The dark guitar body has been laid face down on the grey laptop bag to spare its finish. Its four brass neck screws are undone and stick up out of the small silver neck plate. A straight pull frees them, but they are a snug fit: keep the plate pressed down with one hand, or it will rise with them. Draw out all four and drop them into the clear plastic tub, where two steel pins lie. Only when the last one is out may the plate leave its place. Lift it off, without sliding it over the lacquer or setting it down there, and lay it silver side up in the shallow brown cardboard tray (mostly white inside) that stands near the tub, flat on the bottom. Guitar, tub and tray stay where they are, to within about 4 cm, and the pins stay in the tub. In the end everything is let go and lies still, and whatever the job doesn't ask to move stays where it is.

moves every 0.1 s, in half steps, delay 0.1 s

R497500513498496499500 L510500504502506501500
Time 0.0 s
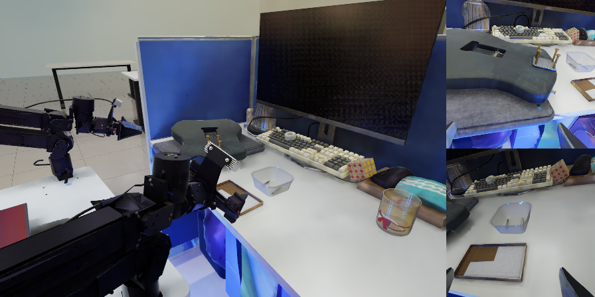C523 R504578381562522576571526435088 L427574467594519529532485406088

R493500526497492497500 L520502507503514503500
R489492546497488495490 L540494512506528502486
R487486560497484492490 L555484514510538501486
R486478570498482490488 L563480513514544499482
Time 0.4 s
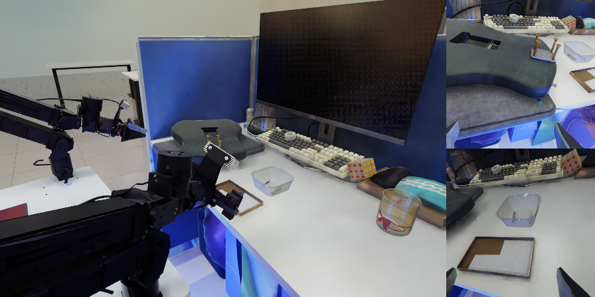C523 R502581387555528579576523439081 L432578469595526519524485404079

R486470573501482490493 L563480513517546499489
R486474573499482489490 L562486515514544502485
R486478573498482490493 L559492515513544503489
R485482572498480490490 L556498512512544505484
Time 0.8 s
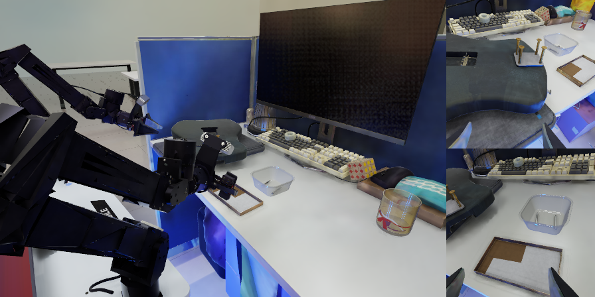C523 R498580400546531583583517448068 L444576474596529496498492400059

R483482573497480492493 L553504512510544506489
R479484575497478492490 L552504511509544508485
R479486575495478493493 L550506510508544509489
R479488572495478493490 L549506508506544508484
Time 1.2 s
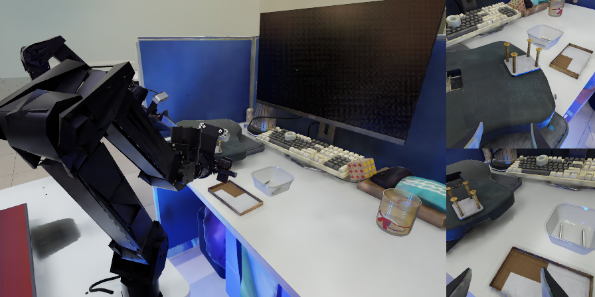C523 R495579414536534587590512458055 L456576478590535474473498404040

R479488572495478493493 L549508508505544510489
R478492571494478492490 L547506507505546510485
R478492571492478493493 L546506503505546510489
R478496571491478495490 L542506495503546508487
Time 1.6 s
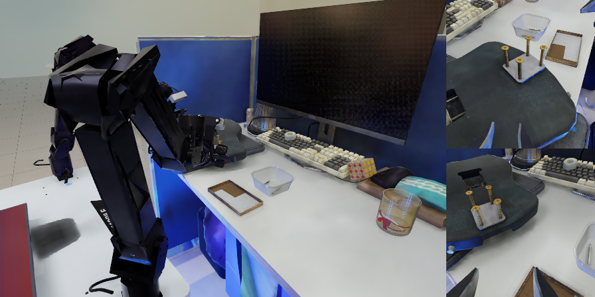C523 R492578428525536590595508470042 L468578483578543455449501414020

R477498568491478495493 L542506489502544507492
R483500541494484495500 L522500484497530503500
R485498535495486496493 L517500480495526503500
R487496539495486496493 L523496483496526502500
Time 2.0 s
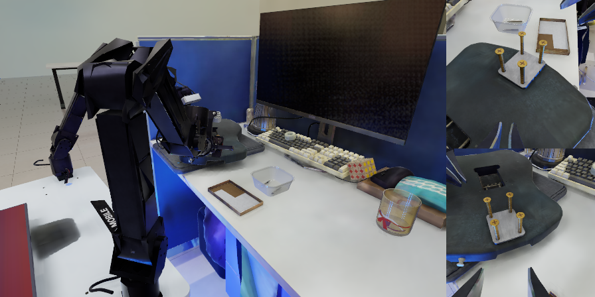C523 R488578438515541590598504481033 L476581484564549440431501428010

R486496541495486496500 L524498479496526502500
R490498526497490497500 L512496481495518503500
R494498516497494497500 L509496481495514503491
R495496512498494499500 L510496482496512502491
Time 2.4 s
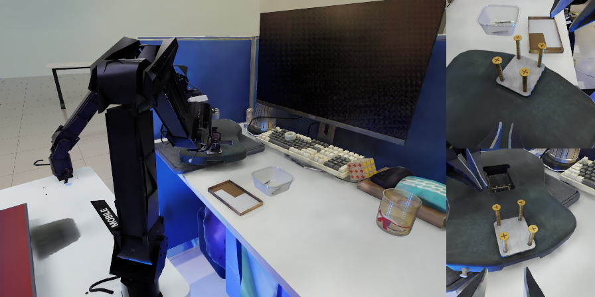C523 R487579445510543590599503487028 L481581482554550432422500438006

R495494512 L509500481496512502500
R494496510 L507500483496510502500
R495494509500496497500 L505498486496510502500
R496494510 L506496484496510502500
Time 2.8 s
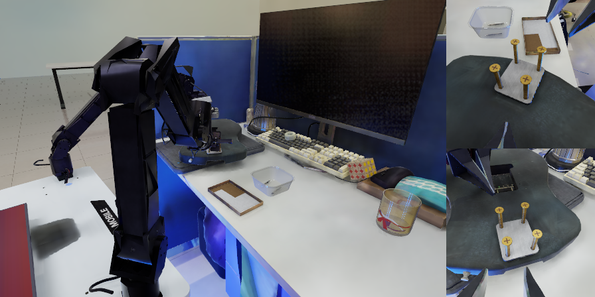C523 R486579446508544589599502489028 L484582480549550429418501443000

R496494510 L506498484496508502500
R496496507500496500500 L502498486495506503500
R497496503 L498496490496504502500
R499496502 L494494495
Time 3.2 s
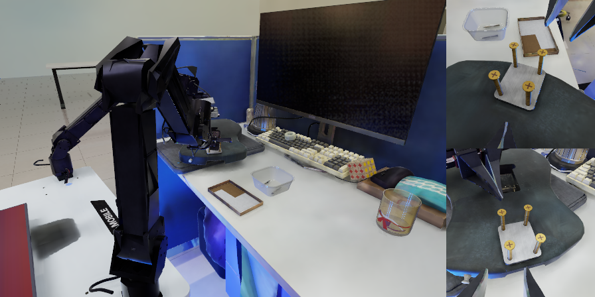C523 R486579448507544589600502491028 L486583478546550426415501447000

R499494502 L495492496
R499494502 L495494496
R499494502 L495494496
L497494497
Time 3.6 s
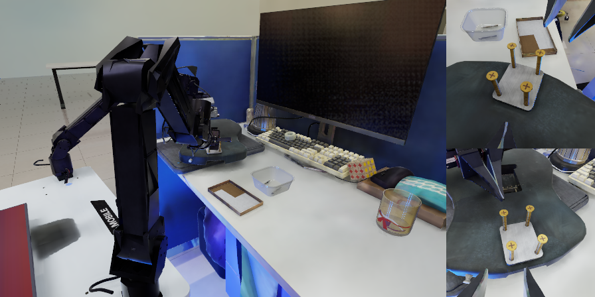C523 R485579448507544589600502492028 L486583478545550426415500448000

L500494497
L501496498
hold
hold
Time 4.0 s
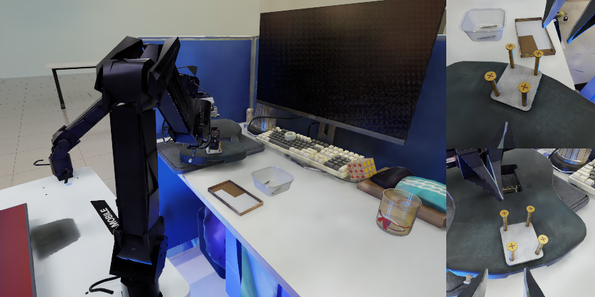C523 R485578448506544589600502492028 L485583478545550426415499448000

hold
hold
hold
hold
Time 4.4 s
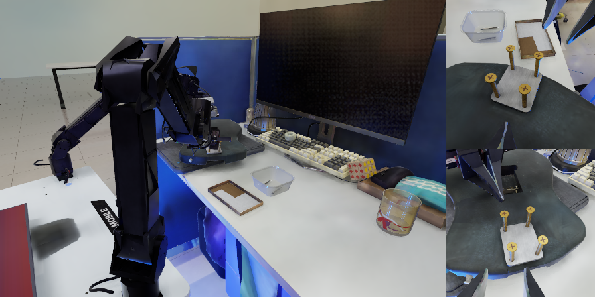C523 R485578448506544590600502492028 L485582477545549425415499448000

R504506514500500500495 L505504491
R507512525500502500495 L513510482499502502500
R508518534 L523518467500506500500
R508518536 L531522458500508500500
R509514535 L526524464502506501500
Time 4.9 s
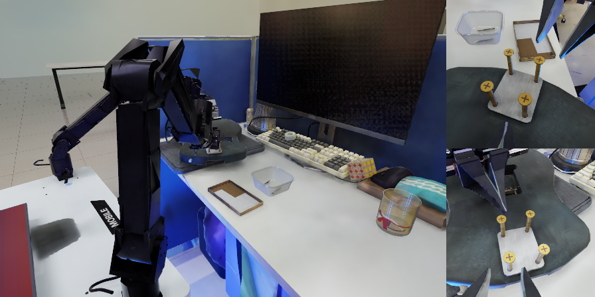C523 R486580452506545589600502492023 L488585473543549424413499450000

R507514528 L521522473
R505508515 L513522482
R503504505 L511524488
R503500503 L503522497
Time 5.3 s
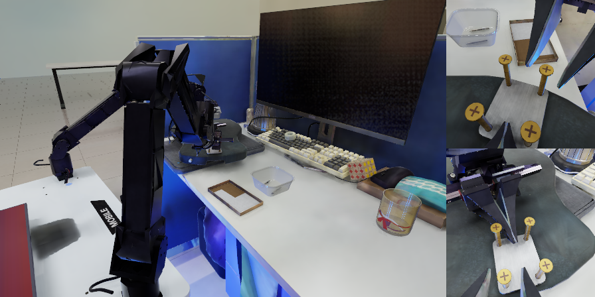C523 R487582457507545589600502492023 L491589468541548423413497452000

R503500503 L497526503506500502500
R503502503 L488544511513500509500
R503502503 L484556515518502513500
L480564517521502516500
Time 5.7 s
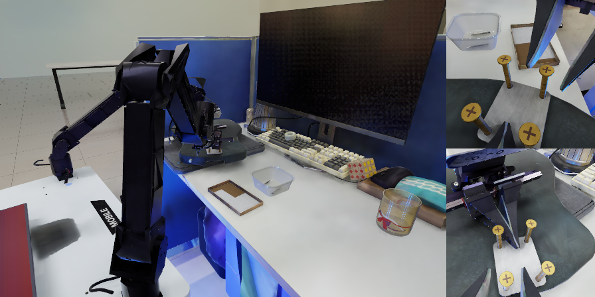C523 R487582457507544589600501492023 L492590467543545422413498451000

L480564517521502519500
L477572520523500520500
L475578523526500522500
L473582524527500524500
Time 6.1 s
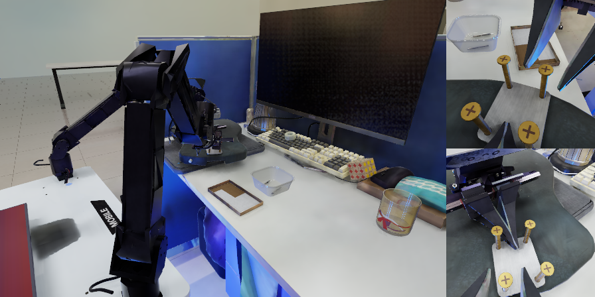C523 R487582457507544589600501491023 L492590467544543421413499451000

L470588525529502528500
L470592525530502529500
L468598525532502531500
L466602526533502529500
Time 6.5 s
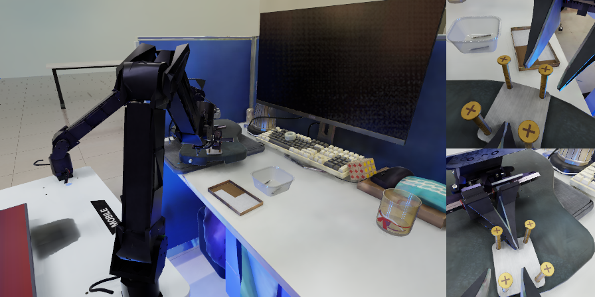C523 R487582457507544589600501491023 L492590467544542421413499451000

L466602526533502529500
L468602528536502532500
L466602529536502532500
L466602529538502533500
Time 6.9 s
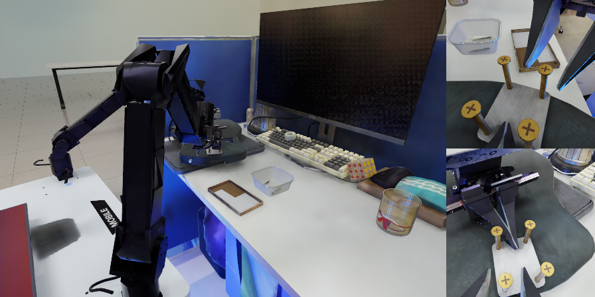C523 R487582457507544589600501491023 L492590467545540420413499451000

L466602529538502533500
L466602529536502532500
L466602529536502532500
L466602526538502533500
L466602526538502533500
L466602529536502532500
R500500500500500500476 L466602529538502533500
R500500500500500500476 L466602526536502535500
R500500500500500500489 L466602529536502535500
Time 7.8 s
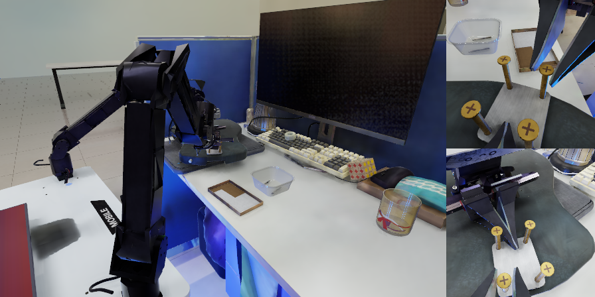C523 R487582457507544589600501491011 L492590467545540420413500451000

R500500500500500500490 L466602529536502532500
R500500500500500500490 L466602529536502532500
R500492500 L466602529536502532500
R500484500 L466602526538502533500
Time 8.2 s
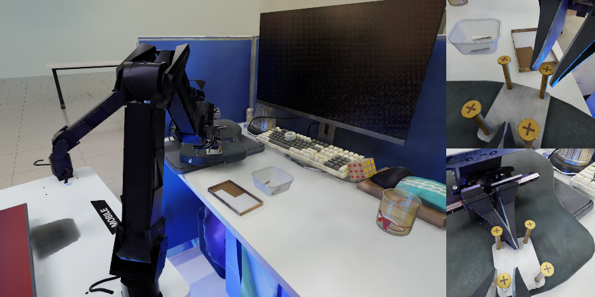C523 R487582457507544589600501491011 L492590467544540420413499451000

R500476500 L466602526538502533500
R500468500 L466602529538502533500
R500464500 L466602529538502533500
R498468499 L466602529538502533500
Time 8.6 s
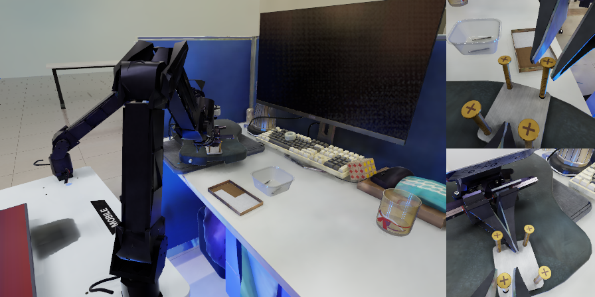C523 R487579457508544589600501491011 L492590467545540420413499451000

R504486474 L466602529538502533500
R511490454497500500490 L466602529538502533500
R529500449490500502490 L466602529538502533500
R549508450483502501490 L466602529538502533500
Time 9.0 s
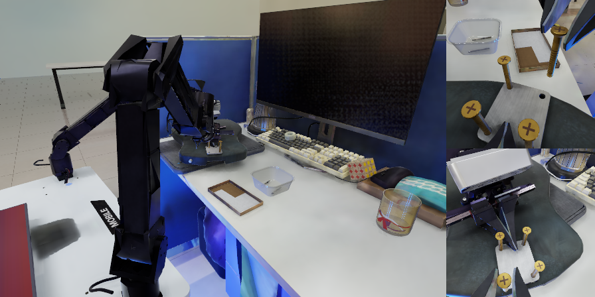C523 R488575453508544589600502491011 L492590467545540420413499451000

R558518458477502501490 L466602529538502533500
R559522467476500503490 L466602529538502533500
R561522471475498504490 L466602529538502533500
R561528471472498505490 L466602529538502533500
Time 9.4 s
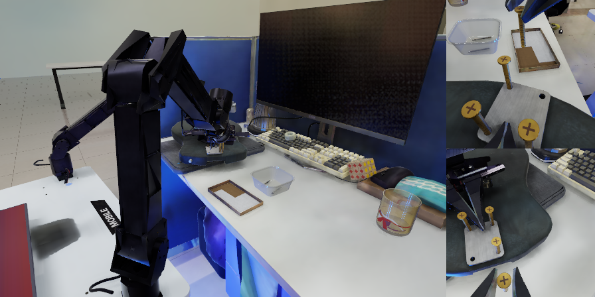C523 R502577446510556582599502487011 L492590467545540420413499451000

R560528468472500505490 L466602529538502533500
R559528469472500505490 L466602529538502533500
R559528469473500506490 L466602529538502533500
R558528468473498506490 L466602529538502533500
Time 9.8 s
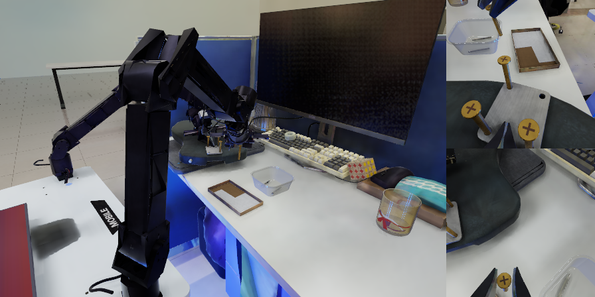C523 R514580442511567573599502484011 L492590467545540420413499451000

R556532467476498506490 L466602529538502533500
R553538467479498506490 L466602529538502533500
R527528478486496504490 L466602529538502533500
R519528482490496505490 L466602529538502533500
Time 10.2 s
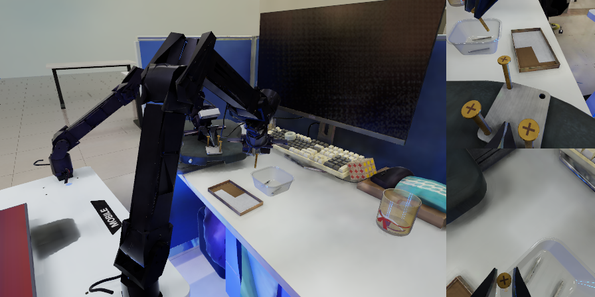C523 R527586436511577563598501481011 L492590467545540420413499451000

R520526483495496503490 L466602529538502533500
R519532485493496505490 L466602529538502533500
R515520486495498503490 L466602529538502533500
R505518491 L466602529538502533500
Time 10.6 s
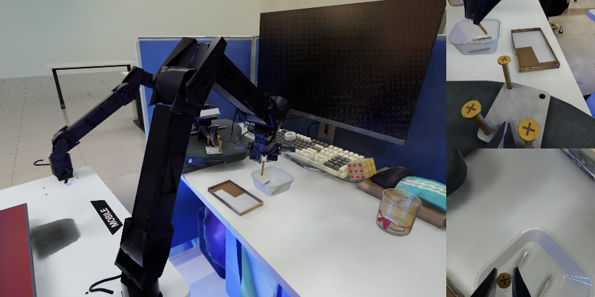C523 R531590434510579560598501482011 L492590467545540420413499451000

R504518493 L466602529538502533500
R507518492 L466602529538502533500
R505516491 L466602529538502533500
R502516494 L466602529538502533500
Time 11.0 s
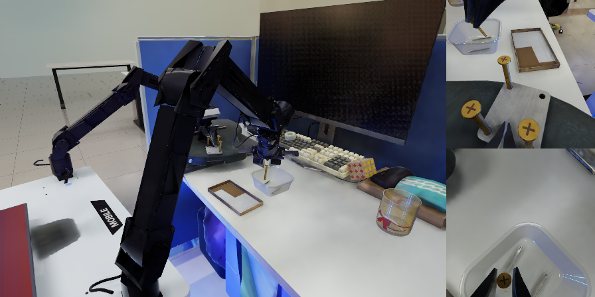C523 R533593433510580560598501482011 L492590467545540420413499451000

R500516494 L466602529538502533500
R501516493 L466602529538502533500
R502512494 L466602529538502533500
R498510496 L466602529538502533500
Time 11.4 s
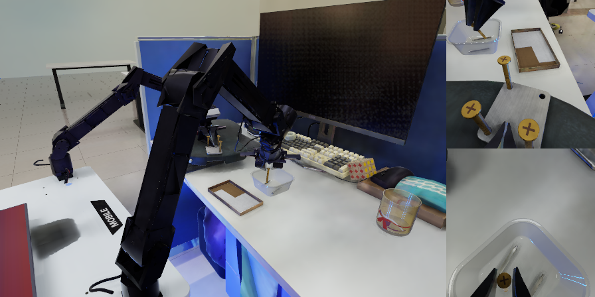C523 R535596432510580560598501482011 L492590467545540420413499451000

R494506498 L466602529538502533500
R493502499 L466602529538502533500
R491504498 L466602529538502533500
R491504498 L465602531538502533500
R491504498 L466602529538502533500
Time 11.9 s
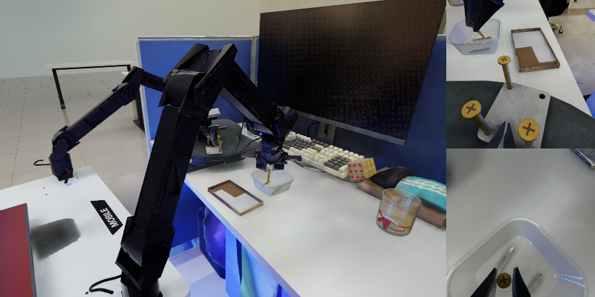C523 R535596432510580560598501482011 L492590467545540420413499451000

R494502498 L466602529538502533500
R497502497 L466602529538502533500
L466602529538502533500
L466602529538502533500
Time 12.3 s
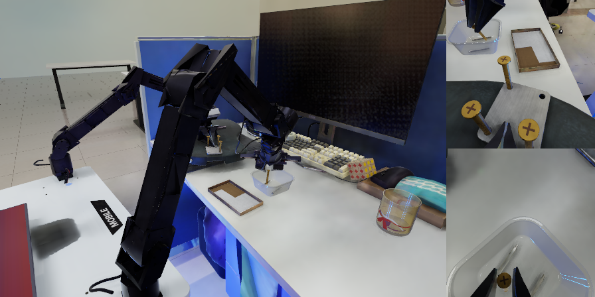C523 R535596432509579560599502483011 L492590467545540420413499451000

L466602529538502533500
L466602529538502533500
L466602529538502533500
R500498500500500500514 L466602529538502533500
R500498500500500500513 L466602529538502533500
R489492504503500500510 L466602529538502533500
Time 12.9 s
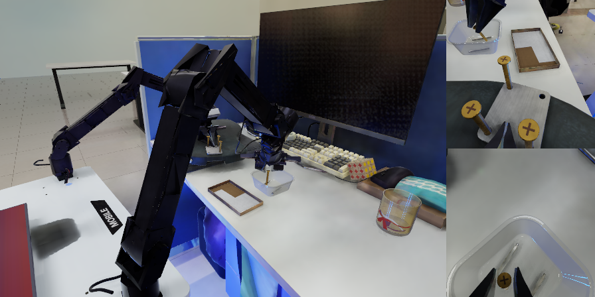C523 R534597432508580560599503483017 L492590467544540420413499451000

R479486508507498498500 L466602529538502533500
R461474517515498498500 L466602529538502533500
R448464526521498497500 L466602529538502533500
R441458531524498497500 L465602531538502533500
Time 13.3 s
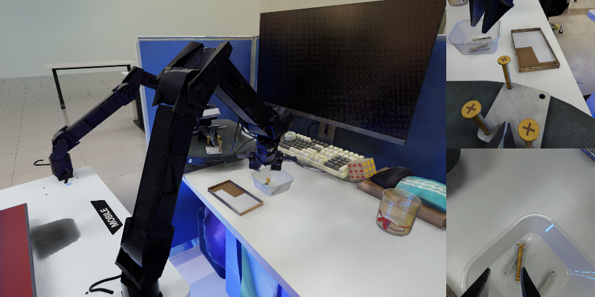C523 R530595432508577563599503484023 L492590467544540420413499451000

R442458529525498496500 L465602531538502533500
R444458528525498496500 L466602529538502533500
R444458530525500496500 L466602529538502533500
R444458530525500496500 L466602529538502533500
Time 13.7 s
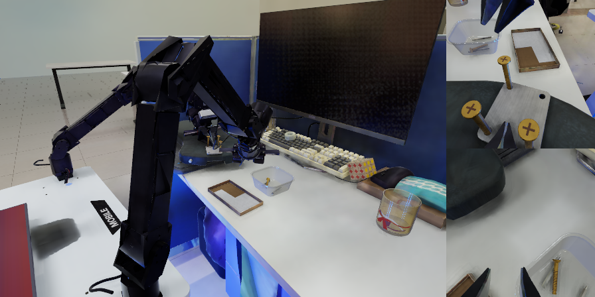C523 R517589436507568573599503487023 L492590467544540420413499451000

R446458527525500496500 L466602529538502533500
R448458526524502494500 L466602529538502533500
R448458526524502494500 L466602529538502533500
R450462533525502496500 L466602529538502533500
